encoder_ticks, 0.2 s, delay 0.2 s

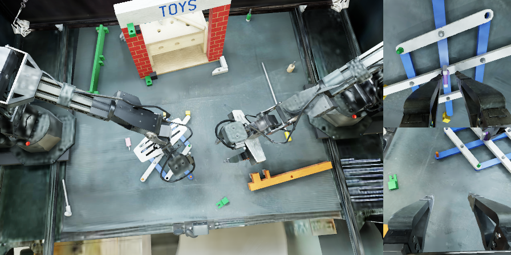R joints 16 -1 48 0 -2 1, -118 -80 72, -21 67 -72, 96 28 -1, 51. L joints -13 17 18 0 55 44, -78 91 32, 0 0 -100, -54 84 0, 17. Camera -290 14 818, 32 -2 -95, -8 -100 -1
2234,2034,2595,2048,2025,2059,51,1904,2238,2250,2051,2674,2544,17

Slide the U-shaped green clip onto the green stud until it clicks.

2331,2109,2457,2023,2209,2096,45,1904,2238,2250,2051,2674,2544,18
